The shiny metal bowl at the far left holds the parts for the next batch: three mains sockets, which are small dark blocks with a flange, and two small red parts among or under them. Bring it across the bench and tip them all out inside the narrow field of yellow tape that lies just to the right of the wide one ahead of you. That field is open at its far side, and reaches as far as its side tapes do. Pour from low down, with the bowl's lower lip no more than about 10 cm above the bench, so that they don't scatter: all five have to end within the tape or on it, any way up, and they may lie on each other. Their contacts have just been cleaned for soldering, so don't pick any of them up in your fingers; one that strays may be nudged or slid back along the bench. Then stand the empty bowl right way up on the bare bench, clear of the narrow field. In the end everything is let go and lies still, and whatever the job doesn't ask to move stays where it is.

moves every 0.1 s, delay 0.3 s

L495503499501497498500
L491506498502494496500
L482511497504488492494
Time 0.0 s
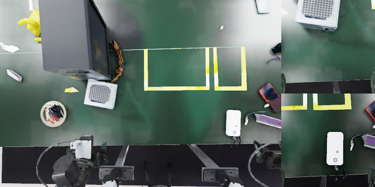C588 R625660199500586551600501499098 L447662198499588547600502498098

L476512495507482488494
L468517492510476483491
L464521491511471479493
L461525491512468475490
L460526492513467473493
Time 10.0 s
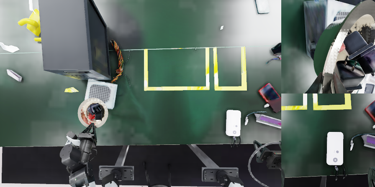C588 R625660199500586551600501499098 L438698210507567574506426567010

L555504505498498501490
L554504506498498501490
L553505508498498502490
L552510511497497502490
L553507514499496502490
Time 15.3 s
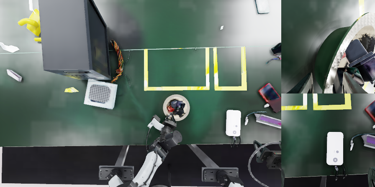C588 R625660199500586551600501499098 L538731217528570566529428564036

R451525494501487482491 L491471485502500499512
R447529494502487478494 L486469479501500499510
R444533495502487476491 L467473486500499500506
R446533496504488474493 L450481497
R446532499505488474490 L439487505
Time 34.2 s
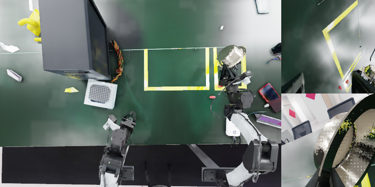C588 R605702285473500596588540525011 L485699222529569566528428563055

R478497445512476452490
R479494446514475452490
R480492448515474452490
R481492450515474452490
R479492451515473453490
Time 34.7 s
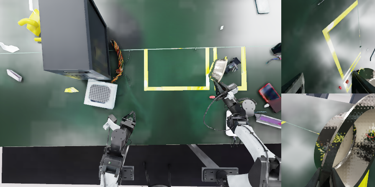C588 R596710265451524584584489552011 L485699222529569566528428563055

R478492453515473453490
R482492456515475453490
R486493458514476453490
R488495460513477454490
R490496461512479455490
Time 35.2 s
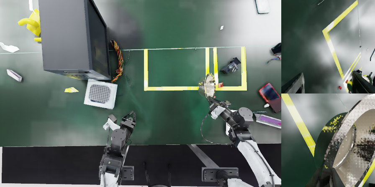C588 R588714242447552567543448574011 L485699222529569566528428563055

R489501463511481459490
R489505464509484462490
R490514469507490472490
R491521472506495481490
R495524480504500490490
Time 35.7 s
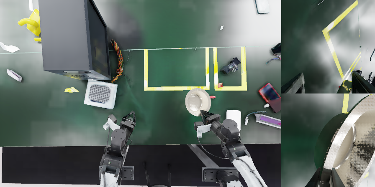C588 R578717223463573558483433573011 L485699222529569566528428563055

R496523484503502495490
R499517493501503499490
R502518495499504500490
R503511498498504501490
R502505498498503501490
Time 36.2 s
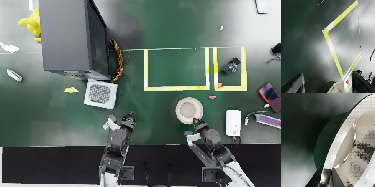C588 R572727212472575559461435565011 L485699222529569566528428563055

R502504497498503501490
R502504498498503501490
R502504497498503501490
R502504498498502501490
R502504498498502500514
R502503498
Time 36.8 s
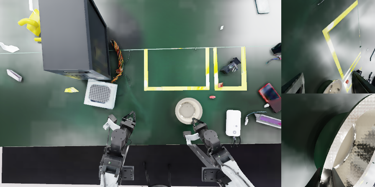C588 R572729212473575560462434565011 L485699222529569566528428563055

R502502498499501500509
R501499498
R500498498499500500513
R500496499500500500514
R499495501500499501507
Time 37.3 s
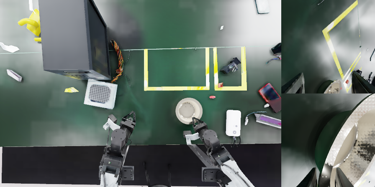C588 R573730212474576560463435566023 L485699222529569566528428563055

R498494502
R498493502
R498493503
R498492504
R498492504
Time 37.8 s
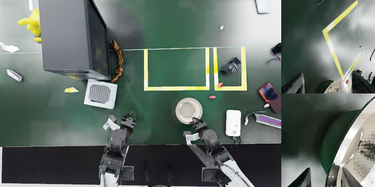C588 R574731211475577558463437568036 L485699222529569566528428563055

R497492504
R497494503
R497495503
R498497502
R498498501
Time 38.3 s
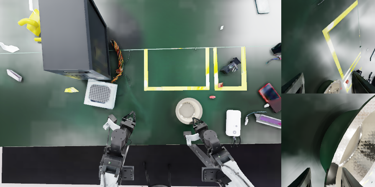C588 R573730211475577559463436568036 L485699222529569566528428563055

hold
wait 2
R500496500501501500505
R501492499501501500505
R504486495501501499509
R506481491501501499507
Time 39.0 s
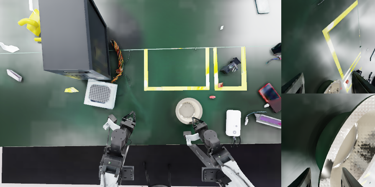C588 R573729211473576559463435567037 L485699222529569566528428563055

R509469487501502501512
R512461484501504501509
R516460494501513507500
R519465505500523513500
R522484514497534518493
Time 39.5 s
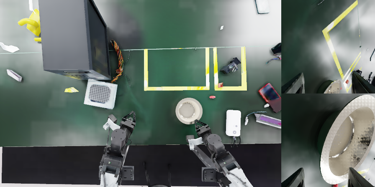C588 R575722206474578558463437568054 L485699222529569566528428563055

R522498518494542522493
R522507521493547524491
R522510525493550526495
R524511525493551526492
R524511525494552527494
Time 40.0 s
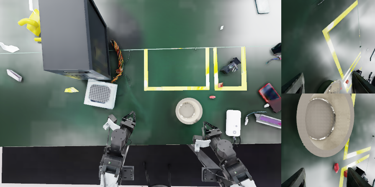C588 R581711208478574564496434575048 L485699222529569566528428563055

R524510525495552527492
R524510525495553527495
R524510524495553527492
R524511523494553526494
R524513522494553526492
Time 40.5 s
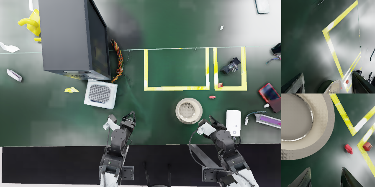C588 R588714217493576565559451564035 L485699222529569566528428563055

R524513522495553526495
R522516522495552526493
R521519522495552525495
R516526521496547523495
R511532520496543521500
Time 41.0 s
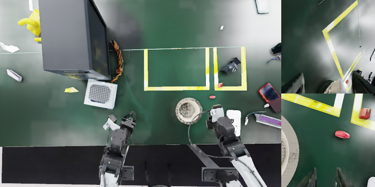C588 R595716226505582557597481518023 L485699222529569566528428563055

R505542517496537518500
R500548516496532516500
R500544511497523511500
R501536507498516507500
R502522504499510503500
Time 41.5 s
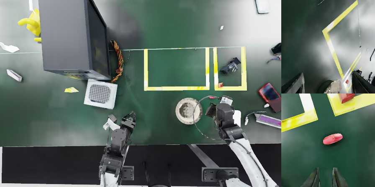C588 R598726235511587548594507467017 L485699222529569566528428563055

R503514503499507501500
R504510502499504500500
R504509501499503500500
R504511500499503499500
R504511500499503499500
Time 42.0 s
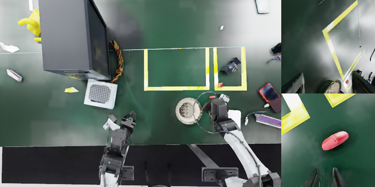C588 R597734238510589545587514453017 L485699222529569566528428563055

R504509499
R504506499
R504502500
R503501500
R503501499
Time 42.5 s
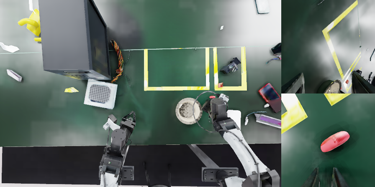C588 R597737238510589544586514451017 L485699222529569566528428563055

R502501499
R501501499
R501502498
R500502498
R500502498
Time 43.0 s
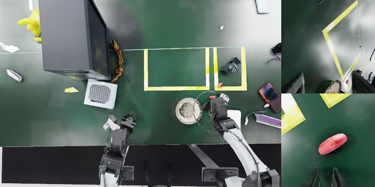C588 R598737238512589544586513450017 L485699222529569566528428563055

R500502498
R500502498
R500502498
R500501498
R502502500496501499500
R504502501494502498500
R506500507491505496500
R509500510489507495500
R511499515492507496500
R513499518496506498500
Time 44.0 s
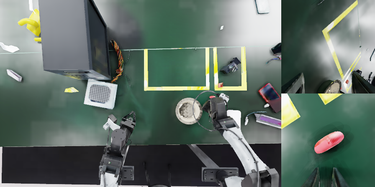C588 R599738237514591539586509449017 L485699222529569566528428563055

R514498519498504499500
R513498519
R512498519
R512498519
R512498518
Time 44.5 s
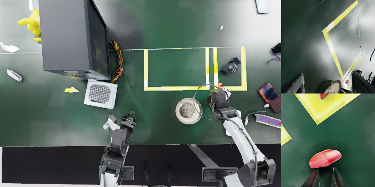C588 R603738243520594528582500443017 L485699222529569566528428563055

R511498518
R510498518
R510498519
R510498519
R510498519
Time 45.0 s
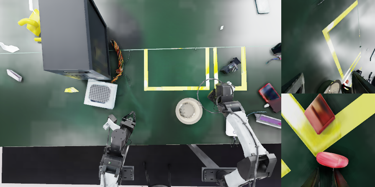C588 R609738250521594528581499441017 L485699222529569566528428563055

R509498519
R508498519500497502500
R507498518500497502500
R506498517500497502500
R499494507500497502500
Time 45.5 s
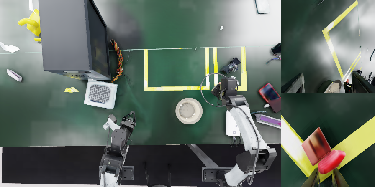C588 R614738257523593528581498441017 L485699222529569566528428563055

R493490498500497502500
R490475490500498502500
R490461484
R492441477505496504506
R493425475513494506506
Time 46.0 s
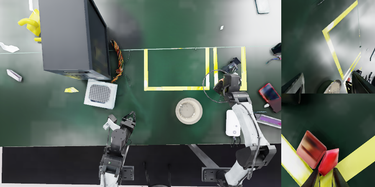C588 R617738260523593527581498441017 L485699222529569566528428563055

R497424468522490509518
R500432463527487512515
R503451460523486512516
R501465463518486511510
R494477474513486509508
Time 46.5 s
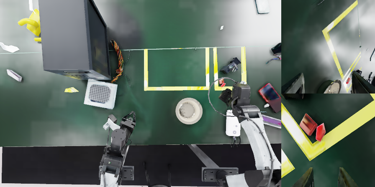C588 R617720249517590540583508445033 L485699222529569566528428563055

R490482481510488507500
R489485491507490505500
R490487496504493504500
R492488499504494503500
R493488499504496502500
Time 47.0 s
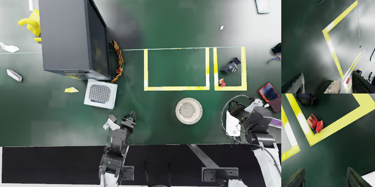C588 R621710236504581559586527457049 L485699222529569566528428563055

R494488499503496502500
R494487499503497502500
R495488500503497501500
R497492500
R498497500
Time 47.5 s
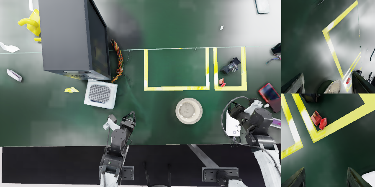C588 R620709236501580560587529460049 L485699222529569566528428563055

hold
hold
hold
hold
hold
